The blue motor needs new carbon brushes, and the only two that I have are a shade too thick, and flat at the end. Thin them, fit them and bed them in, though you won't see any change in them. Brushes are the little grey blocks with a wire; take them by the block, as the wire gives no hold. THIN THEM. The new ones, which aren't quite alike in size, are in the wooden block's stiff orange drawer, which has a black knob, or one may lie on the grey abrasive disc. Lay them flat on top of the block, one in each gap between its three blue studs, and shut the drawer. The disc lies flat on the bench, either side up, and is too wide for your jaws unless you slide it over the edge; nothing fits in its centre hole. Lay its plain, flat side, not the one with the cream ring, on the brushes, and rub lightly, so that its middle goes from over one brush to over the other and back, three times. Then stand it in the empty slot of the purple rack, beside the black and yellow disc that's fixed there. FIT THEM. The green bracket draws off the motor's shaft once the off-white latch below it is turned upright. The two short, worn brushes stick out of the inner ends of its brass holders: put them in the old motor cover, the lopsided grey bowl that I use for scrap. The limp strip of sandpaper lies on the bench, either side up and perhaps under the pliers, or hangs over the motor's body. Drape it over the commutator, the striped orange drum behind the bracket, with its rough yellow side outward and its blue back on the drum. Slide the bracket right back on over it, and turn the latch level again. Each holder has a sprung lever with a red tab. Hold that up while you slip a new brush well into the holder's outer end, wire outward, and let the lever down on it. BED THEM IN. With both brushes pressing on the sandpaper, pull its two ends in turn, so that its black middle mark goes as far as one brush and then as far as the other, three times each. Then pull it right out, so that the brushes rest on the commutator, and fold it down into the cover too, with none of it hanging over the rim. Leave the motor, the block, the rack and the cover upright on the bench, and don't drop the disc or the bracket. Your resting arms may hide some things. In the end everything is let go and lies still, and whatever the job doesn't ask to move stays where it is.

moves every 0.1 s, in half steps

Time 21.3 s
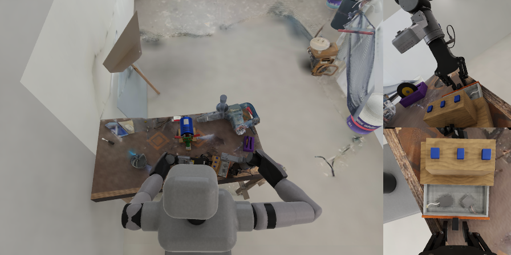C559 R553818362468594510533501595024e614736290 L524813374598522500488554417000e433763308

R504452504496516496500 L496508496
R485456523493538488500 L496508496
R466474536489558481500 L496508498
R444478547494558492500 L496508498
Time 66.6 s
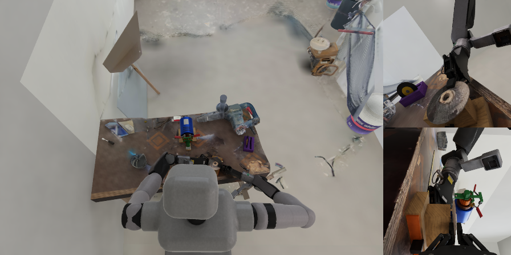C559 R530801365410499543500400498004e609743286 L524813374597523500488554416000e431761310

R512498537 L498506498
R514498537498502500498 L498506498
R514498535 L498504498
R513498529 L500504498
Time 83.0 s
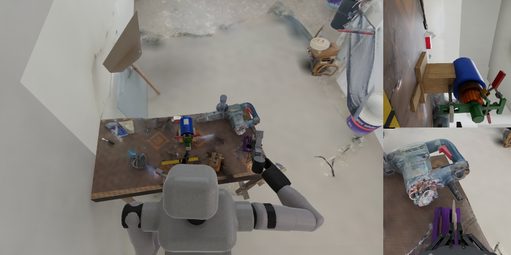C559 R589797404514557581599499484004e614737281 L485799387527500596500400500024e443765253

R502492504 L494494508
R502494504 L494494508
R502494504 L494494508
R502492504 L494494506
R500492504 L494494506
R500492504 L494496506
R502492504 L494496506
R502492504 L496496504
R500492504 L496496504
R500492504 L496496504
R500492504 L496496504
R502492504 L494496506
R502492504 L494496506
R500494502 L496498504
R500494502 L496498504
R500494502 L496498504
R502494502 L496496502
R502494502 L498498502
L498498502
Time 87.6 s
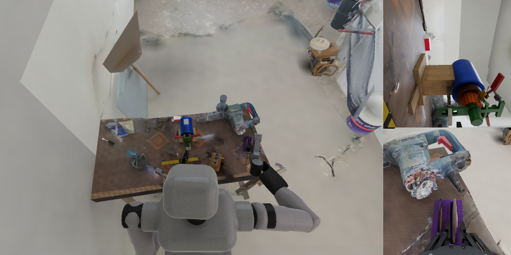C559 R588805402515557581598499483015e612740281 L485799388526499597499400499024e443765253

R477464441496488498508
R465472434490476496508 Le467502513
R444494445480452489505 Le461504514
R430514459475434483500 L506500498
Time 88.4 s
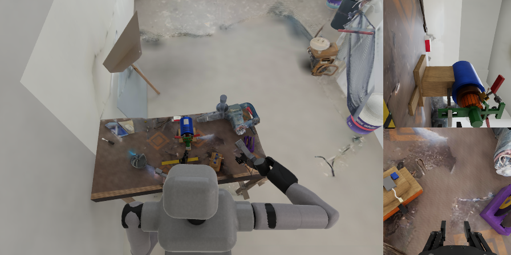C559 R563806381472581552579488561030e621723284 L484798388525499597499400500024e437766256

R427512479477434485500 L504500498
R427510481477434485500
R423510480475432485500
R421508484477432485500
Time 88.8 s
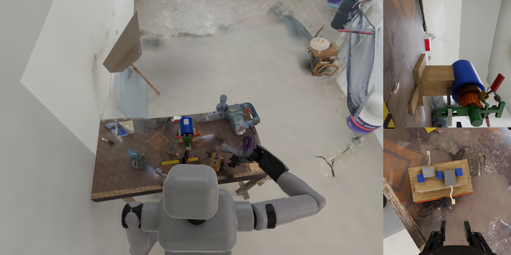C559 R550811374465591521543495590030e617728296 L485798388525499597499400500024e436766256

R442516497486458491500 L503500514e489504520
R464524508496482498500 L507498530502500502500e492508534
R482534505498494498500 L508496540
R484536501 L508498540500500502500
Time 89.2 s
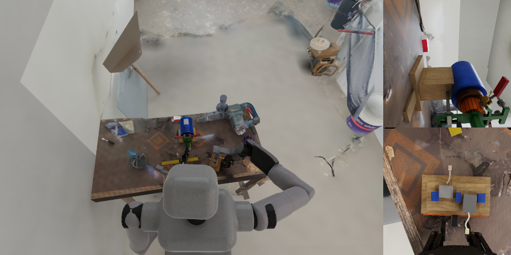C559 R541816374466594508524500597030e611732307 L485798394525499597500400499024e435767262

R490520502500500500494 L505498522500500502494
R496508498500500500494 L504498506500500500494
R500500500500500500488 L502502500500500500488
R500500500500500500488 L502502500500500500490
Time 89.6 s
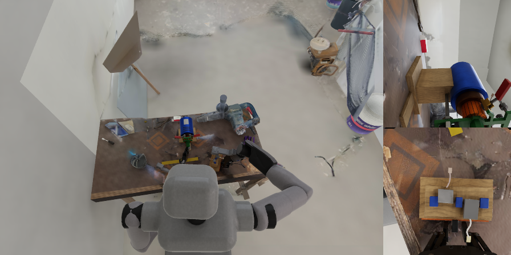C559 R540818374466594509524500597019e610733307 L486798396525499597501400499013e436768264

R500500500500500500488 L502502498500500500491
R500500500500500500491 L502500500500500500494
R500500500500500500493 L502500500500500500495
R500498500500500500495 L502500500500500500495
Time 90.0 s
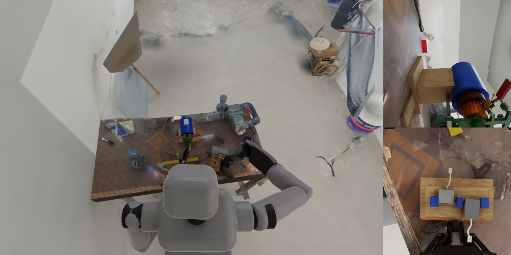C559 R540818374466594509524500597010e610733307 L486798396525499597501400499008e436768264

R500498500500500500495 L502500500500500500495
R500500500500500500495 L502500500500500500504
R500500500500500500504
hold
hold
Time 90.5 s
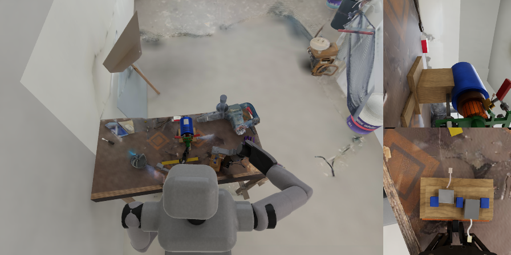C559 R540818374466594509524500597010e610733307 L486798396525499597501400499008e436768264

hold
R498500494 L502498500499500522500
R497498488500504500500 L502498500500498544500
R495500484 L502500500500500550500
R495500484498504502500 L502500500500500550500
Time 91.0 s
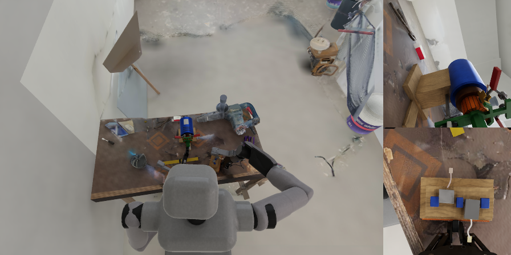C559 R540818372466594510525499597010e610733306 L486798396523505597526404499008e433768265

R495500484 L502500498500500552500
R495500484500504500500 L504500498498500552500
R495500484500506500500 L504500500498500550500
R493500482 L502500498500502550500
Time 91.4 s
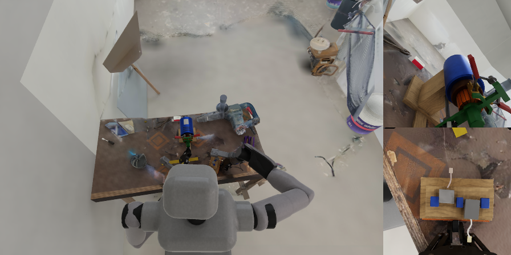C559 R539818370467594511529499596010e611734304 L486798396518514597561421501008e430768268

R495500482498504500500 L502502498500502552500
R495500484 L502502498500502552500e504502508
R496500490 L502502500498502550500e506502506
R498500494 L502504498498502550500
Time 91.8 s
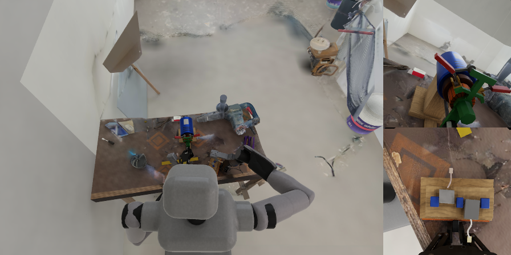C559 R538818367467594511530500595010e611734303 L486799396512520597587451500009e430768270

L502502498498502550500
L500502498498502550500
L500504498498504552500
L500504498498504552500
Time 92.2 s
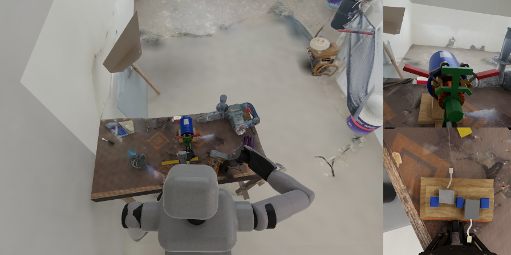C559 R538818367467594511530500595010e611734303 L486799396504525597600491498009e430768274

R500500498500502500517 L500504498499502530514e508502502
R500500500500502500517 L500504498500500508514e508502492
R500500500500500500512 L498506498498500500510
L496504500
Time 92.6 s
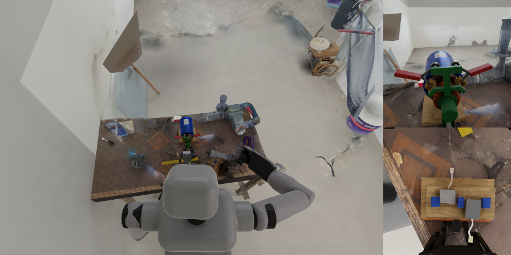C559 R538818367467594511531500595026e611734302 L486799396502526597600500498021e431769275

L496504500
L496504500
L498504498
hold
L498504500
L498502500
hold
L498504498
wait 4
R510472498498502502500
R520442497496506504500
R522424507483524519505 L495494476500506500500
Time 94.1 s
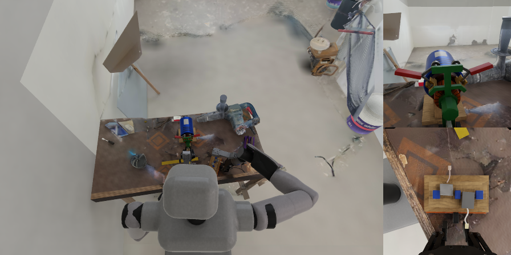C559 R540811366463593508535506593026e613731301 L486799395503526597600500497021e428768274

R517422513468542533505 L494486450500514500500
R513434523466552536507 L480482447504538506500
R501444524468552537505 L468480456507558512500
R483458523472552541500 L442470465517560527500
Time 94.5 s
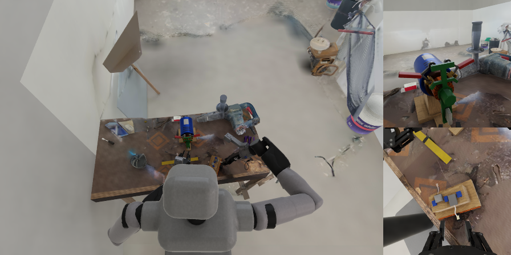C559 R539796370440580505558540571034e615732297 L482796385532523592594506466021e407758270

R467464524478554543500 L437458467524560535500e366402502
R451474518478554545500 L437460467526560537500e386394507
R441480517480552547500 L433460469526560537500
R427486517484550551500e465558444 L435460469528560537500
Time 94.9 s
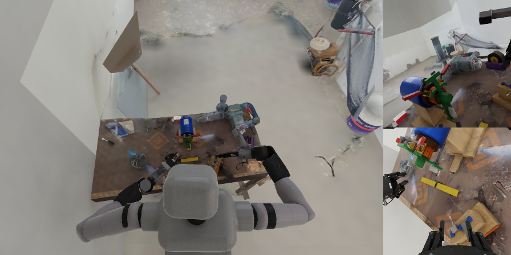C559 R528789376421557523561569539034e609744287 L471787377565518573565536433021e384737272

R421490518486552553500e457556442 L431462473528558537500
R415498516486548551500 L433464473526558537500
R403496518487546555500 L431462477528560537500
R397498519487546557500 L433460479528558537500
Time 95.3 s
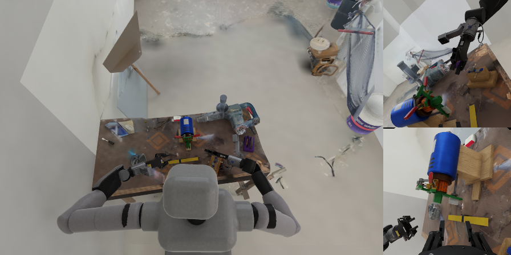C559 R511786383418527550539591514034e595757276 L459780369587527542518562423021e376721278

R395502519489544560500 L431458481528556535500
R391506519489542560500 L433456479528558535500e497486520
R391508521489542560500e344550461 L433456481530558535500e501498524
R432504509492524536500e399526475 L462468498519532519500
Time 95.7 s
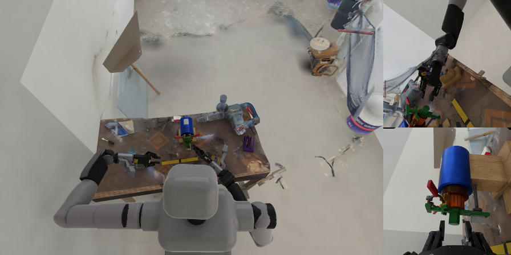C559 R491786388431500572502600502034e571768269 L446772363589544511472573438021e374716282

R472506495495506512500 L489484514508506504500
R502502500
hold
hold
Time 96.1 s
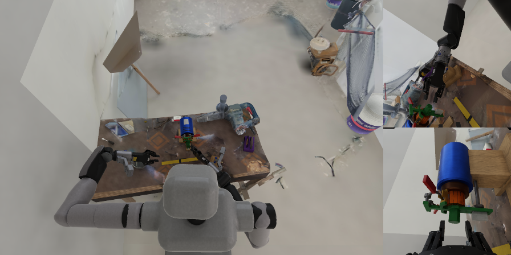C559 R489786388432499573500600502034e567769268 L445771364589544511470574440021e374716283

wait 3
R487500513
R475500525
R467496530
R467496530
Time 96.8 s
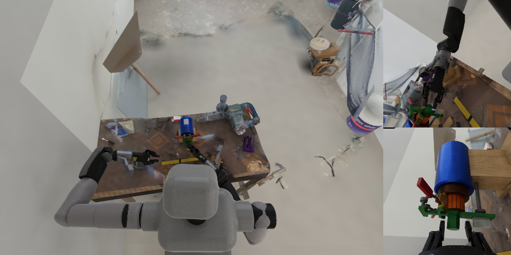C559 R485787392432499574500600501034e564770271 L445771364589544511470574440021e374716283

R479496519500498500466
R492496508500498500466
R498498502500500498479
R500500500500500498480
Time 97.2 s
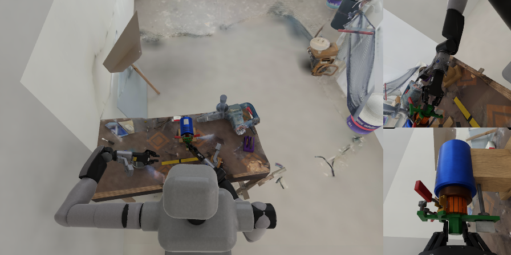C559 R483786393432499573500600501022e562770274 L445771364589544511470574440021e374716283

R500500500500500500480
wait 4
R501500486
R501500470
R502500462
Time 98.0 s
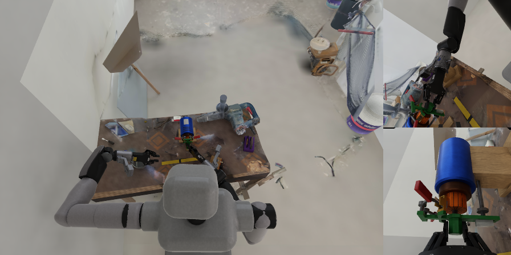C559 R483787390432499573500600501022e563770271 L445771364589544511470574440021e374716283

R504502460
R504502460
R502500460
R500496458502498500490
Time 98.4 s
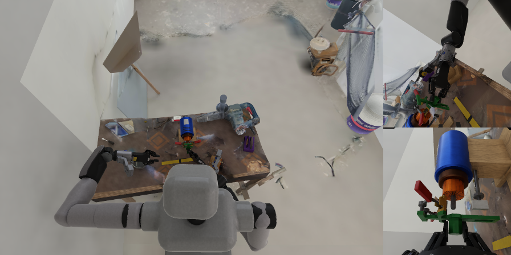C559 R484787383432499573500600501022e565768265 L445771364589544511470574440021e374716283

R500496456
R486496457527488483490
R468492460550476466490
R461494468556472461490
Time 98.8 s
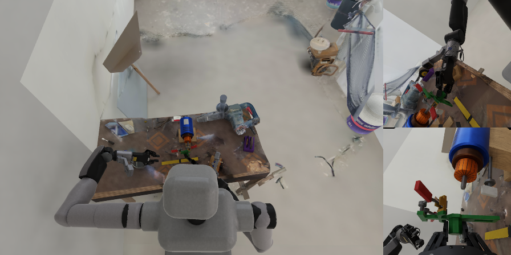C559 R480787374424495564515595526022e571767265 L445771364589544511470574440021e374716283

R461490474558472463490
R459490476558470463490
R461488478558470463490
R463486482558470465490
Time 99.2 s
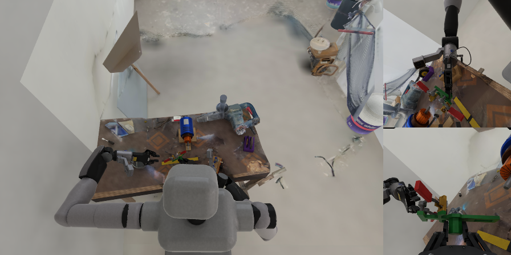C559 R472786368410495544529569567022e577766277 L445771364589544511470574440021e374716283

R463486484558468465490
R463486488560468465490
R462482492560468465490
R464482496558466467490
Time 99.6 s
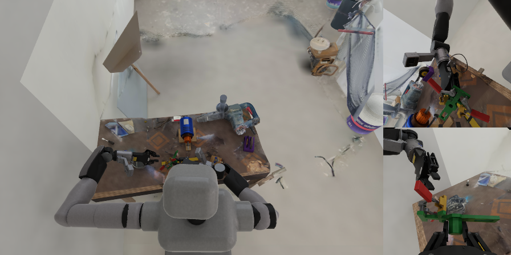C559 R464785365402507521522527594022e580764291 L445771364589544511470574440021e374716283

R464476502559462471490
R465474520561462475490
R468472537563462479490e468472597
R479476527537478490490e473484557
